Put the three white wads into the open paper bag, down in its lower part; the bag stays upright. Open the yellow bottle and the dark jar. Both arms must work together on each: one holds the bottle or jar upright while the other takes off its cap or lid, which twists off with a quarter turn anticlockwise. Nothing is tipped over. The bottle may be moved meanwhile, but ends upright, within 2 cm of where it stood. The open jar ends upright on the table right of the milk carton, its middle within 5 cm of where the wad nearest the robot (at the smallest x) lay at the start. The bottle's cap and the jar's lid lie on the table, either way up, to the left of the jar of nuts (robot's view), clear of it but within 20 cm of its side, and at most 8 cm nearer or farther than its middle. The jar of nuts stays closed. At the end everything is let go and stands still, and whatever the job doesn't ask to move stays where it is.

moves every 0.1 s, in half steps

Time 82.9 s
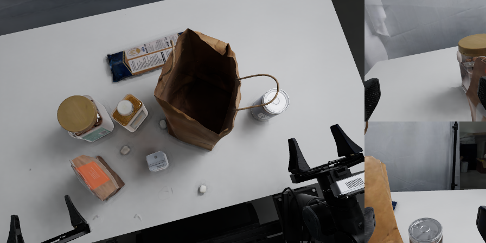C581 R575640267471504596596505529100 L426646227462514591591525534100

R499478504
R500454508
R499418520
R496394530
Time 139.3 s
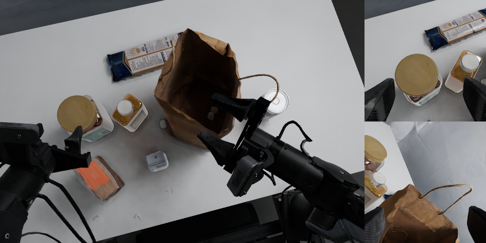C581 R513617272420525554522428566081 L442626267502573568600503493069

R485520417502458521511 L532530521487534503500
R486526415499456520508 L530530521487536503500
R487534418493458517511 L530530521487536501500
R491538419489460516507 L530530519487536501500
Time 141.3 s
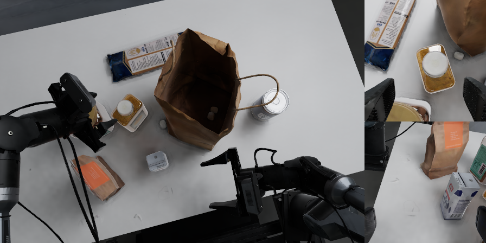C581 R518664237408536486480485597098 L458645281542582538562505421069

R511518482482498497500 L521518498495512495500
R511516484484498498500 L521520498493512494500
R508512486484498500500 L519520497493510496500
R508512486484498500500 L519518497495510496500
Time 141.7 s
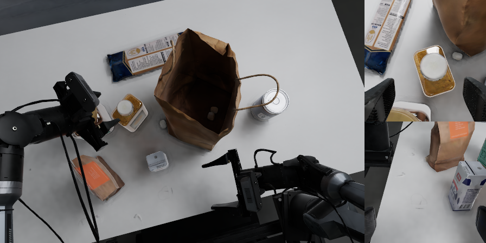C581 R519667235409539483479493598098 L459647282544582536559504419069

R508504488487498501500 L518512495495508496500
R508504486487498501500 L518512495495508496500
R508506486487498501500 L518516496495508495500
R506504485489498501500 L518514496495508495500
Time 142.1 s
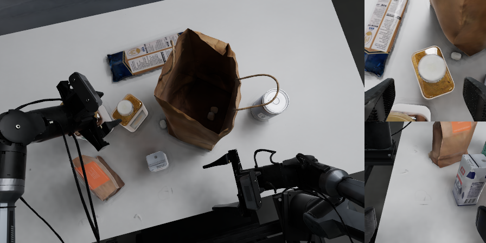C581 R520669235410540482479497598098 L460648282545582535557504418069

R506500487491498504500 L516512496495506496500
R503496490493498504500 L514510494495504496500
R503494490495498505500 L512508493495504496500
R503494490496500505500 L510508494495504496500
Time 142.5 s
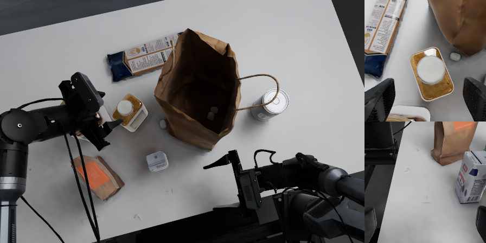C581 R520669234410540481479499598098 L460648282546582534556504417069

R502492492496500505500 L510508494495502496500
R502494494 L510506494495502496500
R501496498 L507504496
L505504497
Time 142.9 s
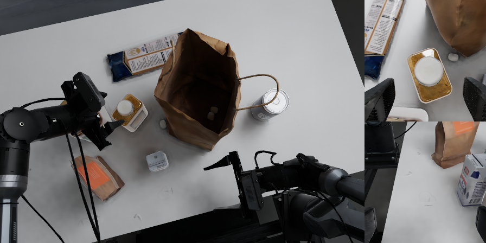C581 R520669234410538480479500598098 L461649282547582533555502417069

hold
hold
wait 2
L507514506
L513530512
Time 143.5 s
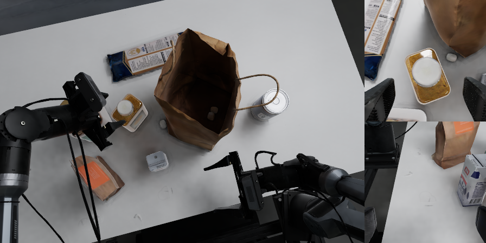C581 R520669234409537480479500598098 L462650282548582532555501416069

L513530512
L511532513
L508528515
L508526515
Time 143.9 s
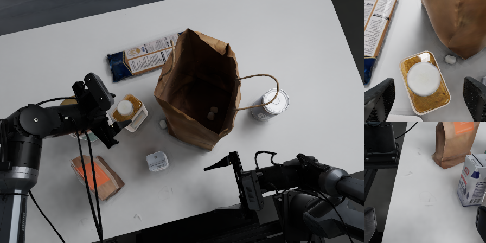C581 R520669234409537480479500598098 L465654283548582530554499416069

L506522514
L505520514
L505518512
L504516509
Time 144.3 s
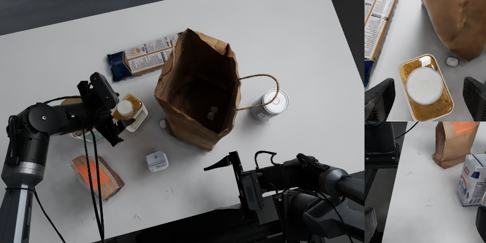C581 R520669234409537480479500598098 L467657284548582530554499416069

L502516509
L504516509
L502514509
L500510508504498501486
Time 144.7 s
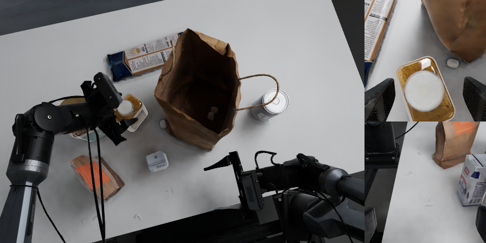C581 R520669234409537480479500598098 L468659285548582531554499416067

L496506505504498501486
L496506505504498501493
L495504505
L495504505
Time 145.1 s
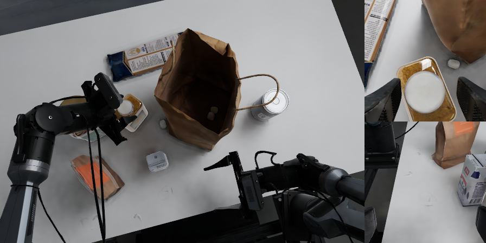C581 R520669234409537480479500598098 L468659285548582531554500416057

L495502503
L497502503502498501472
L498500501500500500472
L498498499500500500484
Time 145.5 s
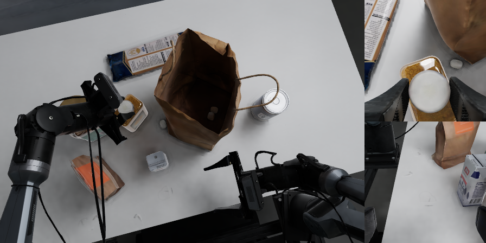C581 R520669234409537480479500598098 L467660286548582532555501416040

L498498499500500500489
L501498498500500500489
L501500498500500500489
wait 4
L501476498
L501454498
L506430493500496500490
L511406489502492501490
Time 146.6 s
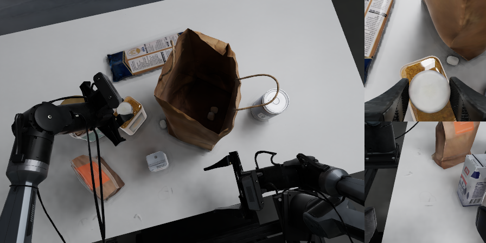C581 R520669234409537480479500598098 L467659284547583529555499416040

L521388485507486498490
L528378481511484497490
L530380475511482497490
L529384469511480497490
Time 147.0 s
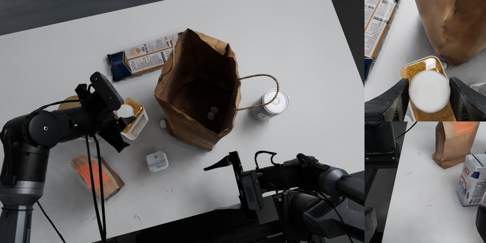C581 R520669234409537480479500598098 L470647280544584531560498420040

L531396461509480496490
L537406456509482496490
L544416452511486497490
L549424449511488497490
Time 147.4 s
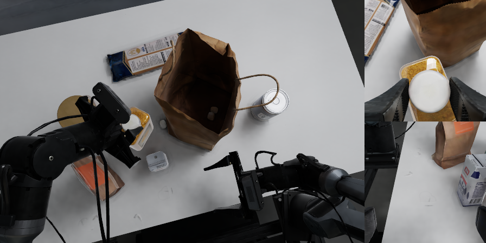C581 R520669234409537480479500598098 L475637272541584535567498426040

L554436446510494494490
L556442447510498494490
L557450449510504494490
L561454450512508495490
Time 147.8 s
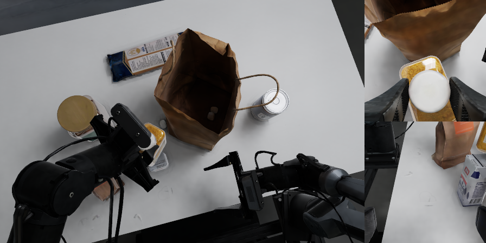C581 R520669234409537480479500598098 L486632261541585534566498425040

L561458450512514495490
L560460448512518495490
L556466447512524493490
L555472444512528493490
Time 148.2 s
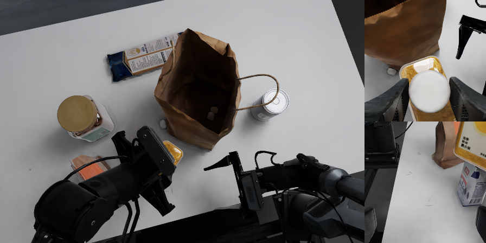C581 R520669234409537480479500598098 L494632251544585528556498417040

L549484443512536493490
L547492442511542491490
L539502448511544491490
L535508454511546491490
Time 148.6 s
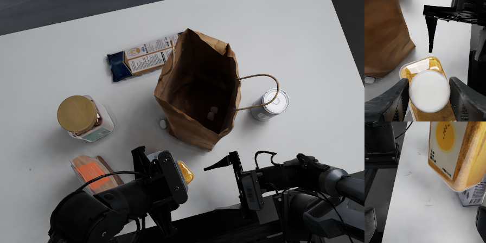C581 R520669234409537480479500598098 L500637241550585516536497407040

L531514461513546491490
L530518465513546489490
L526502480511530489490
L526500488511526489490
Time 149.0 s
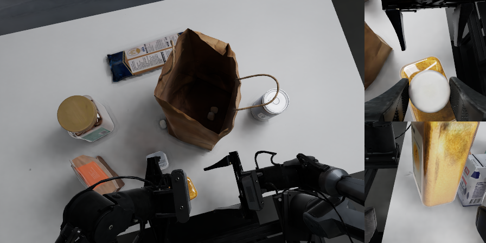C581 R520669234409537480479500598098 L502644234553585504514497401040

L526502495511524491490
L525500499511520491490
L523502498508520492490
L521500499506518491490
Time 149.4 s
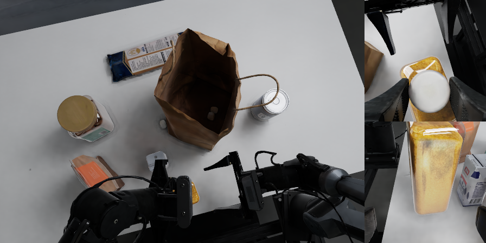C581 R520669234409537480479500598098 L503648231554584498500498400040

L521498499506516491490
L521496499506512491490
L518494501506510491490
L518494501506510491490
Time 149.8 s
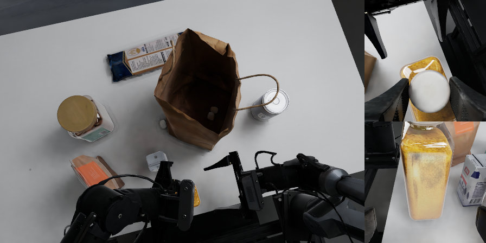C581 R520669234409537480479500598098 L504651230554584494492498400040

L517488505505506491490
L517490505504506493490
L517492505504506493490
L517490505504506493490
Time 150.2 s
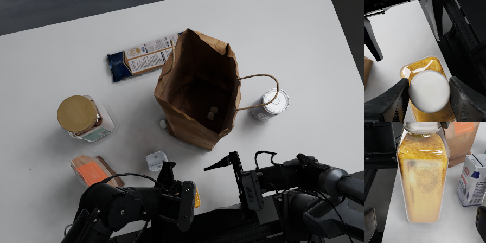C581 R520669234409537480479500598098 L504652229554584492488498401040

L517486505504502493490
L517482507504500493490
L516480509504498493490
L514480508504498493490
L514480508504498493490
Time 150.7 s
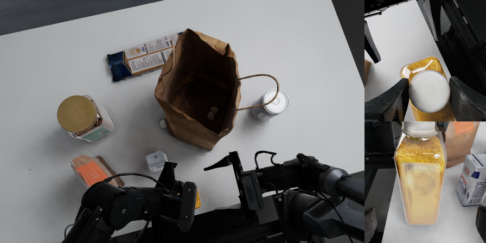C581 R520669234409537480479500598098 L505653229554584491486498401040

L512480508504498493490
L510484509504498495490
L507488506
L503494503
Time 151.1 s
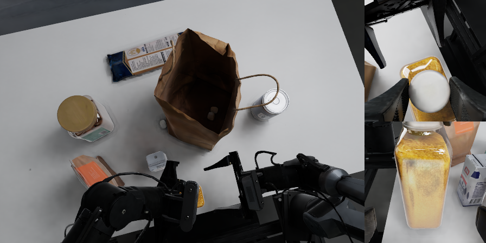C581 R520669234409537480479500598098 L506651230556582492487500401040

hold
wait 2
R485508494
R470516490
R456520488
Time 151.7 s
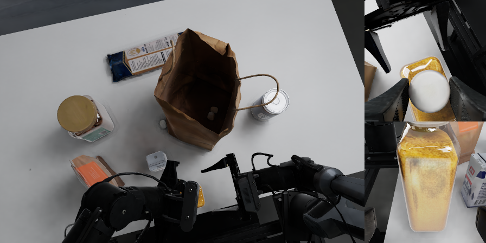C581 R519670232410538479478501597098 L506651230556582493487500401040

R452520493
R463512500
R466508503
R469504500
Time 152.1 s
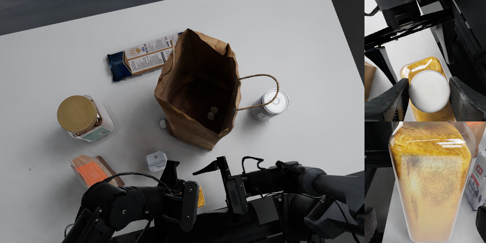C581 R513674230410539479478502598098 L506651230556582493487500401040

R469502500
R471500500
R473498501
R475498501
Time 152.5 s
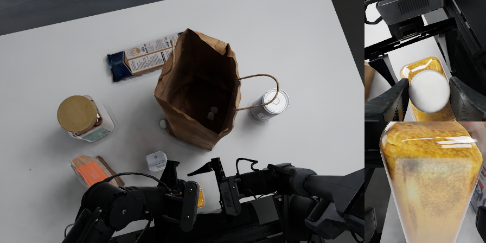C581 R510676230411540480478502598098 L506651230556582493487500401040

R481494501
R481494501
R479496501
R481496501
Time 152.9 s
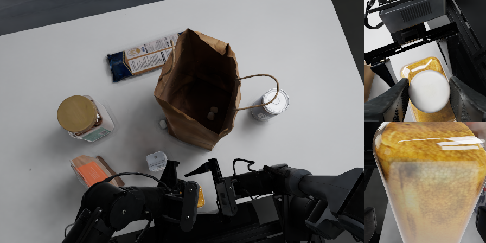C581 R508676229411540480478502598098 L506651230556582493487500401040

R485494502500500506477
R489492503500500506477
R489490501501500504488
R491490504
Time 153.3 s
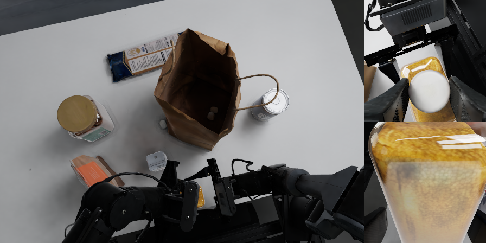C581 R508677229410539479478502598076 L506651230556582493487500401040

R491490504
R493492504
R496494501501500502464
R498496501501500502464
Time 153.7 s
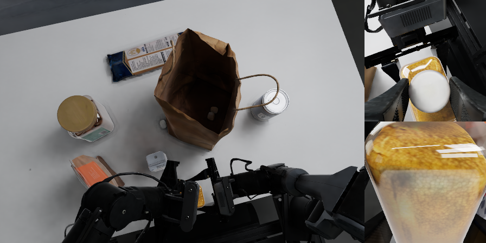C581 R507676230410538480478501598062 L506651230556582493487500401040

R498496499501500502479
R500496500499500502488
R501496498499500502488
R501496498499500502488
R501496498
R500498500
R501498498
hold
R500498500 L499500502500492500490
R501498498 L499500502500484500490
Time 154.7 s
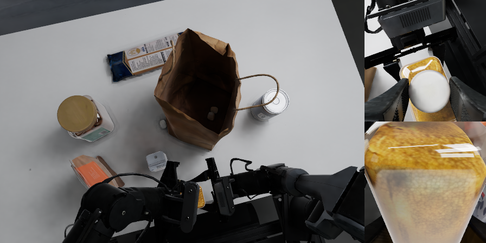C581 R506676230410538480479500598053 L507651229556582493487500401040

R499496498 L499500504500470500490
R498498499498502501490 L498500508498456499490
R499496502498504501490 L499500510499446498490
R499496504498506501490 L499500512499442498490
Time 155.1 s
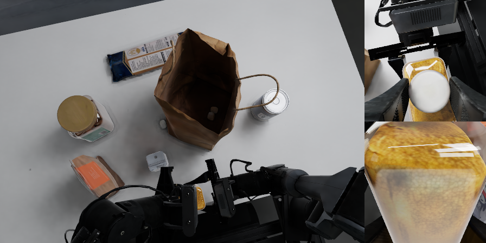C581 R506676229410537479478500598053 L507650229557582504507501400040

R498496506498508501490 L498500514499442498490
R496494505499508502490 L498500514499444498490
R496494505499506502490 L499502512501446498490
R496496505 L497502512501446498490
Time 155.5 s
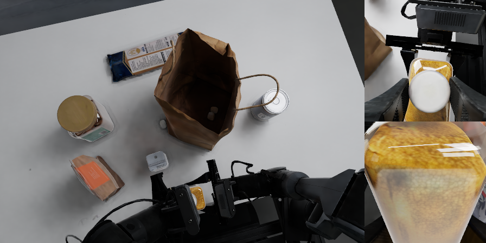C581 R506675229409537482481501598053 L507650229554582520536500407040

R496494505501504502490 L497502512500446500490
R496492505 L497502512500446500490
R496492505501506502490 L497502512500448500490
R496492505501506504490 L497502512502448499490
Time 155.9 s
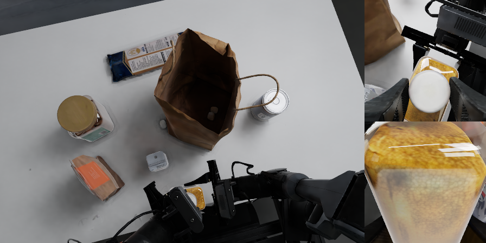C581 R506675229409537483482501598053 L507650229546583532558499419040

R495492505501506504490 L497502512502448499490
R495492505501504504490 L497502512502448499490
R495492505499504504490 L495504511502450501490
R497494503 L497504512501450502490
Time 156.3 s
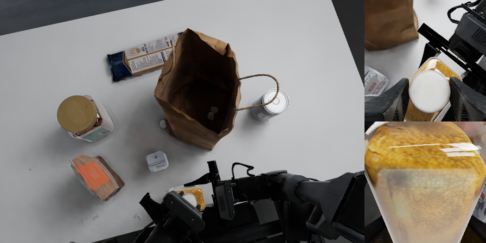C581 R506675229408536485484501599053 L506649230536582544580498440040

R497494503499504502490 L497504512501448502490
R497494503499506502490 L497506512501448502490
R495492503501506504490 L495510509501448504490
R493488502500504506490 L494518507500450508490
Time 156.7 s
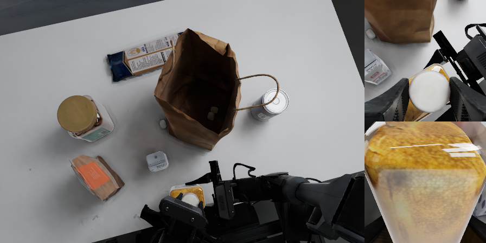C581 R507677229409539488487502599053 L508647230525581552593493465040

R493484502500502508490 L490518508501466511490
R493482496500500508490 L483518510502480515490
R493482494500498508490 L480510511504492518490
R493482496500498508490 L483502510504496518490
